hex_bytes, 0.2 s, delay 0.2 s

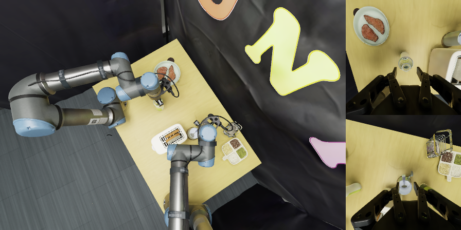R 187 969 62, 11 99 12, 72 1 -70, 45. L -100 928 245, 0 100 0, 52 -1 -86, 61. Camera 1158, 0 99 15, 100 0 0

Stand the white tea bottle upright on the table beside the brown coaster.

69C9B66A07FD7A78047D480580480D8008008005A1
